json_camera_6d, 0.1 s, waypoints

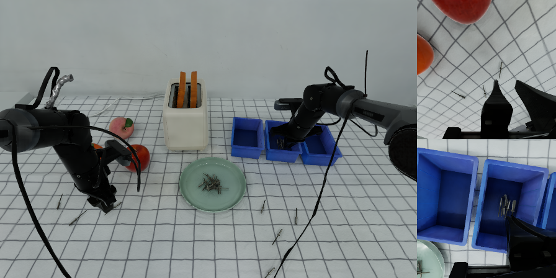R 247 12 697, -5 50 86, 100 -3 7, 1. L -246 145 518, -1 77 64, 76 43 -49, 38. Camera 513, 2 -74 -67
{"right": {"position": [0.247, 0.012, 0.697], "rotation": [-0.058, -0.864, 0.500, 0.997, -0.027, 0.068], "gripper": 0.001}, "left": {"position": [-0.246, 0.145, 0.518], "rotation": [0.653, -0.482, 0.584, 0.757, 0.427, -0.495], "gripper": 0.038}}

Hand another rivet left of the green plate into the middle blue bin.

{"right": {"position": [0.247, -0.003, 0.695], "rotation": [-0.063, -0.887, 0.458, 0.997, -0.036, 0.068], "gripper": 0.000}, "left": {"position": [-0.250, 0.148, 0.523], "rotation": [0.651, -0.478, 0.590, 0.758, 0.437, -0.483], "gripper": 0.038}}
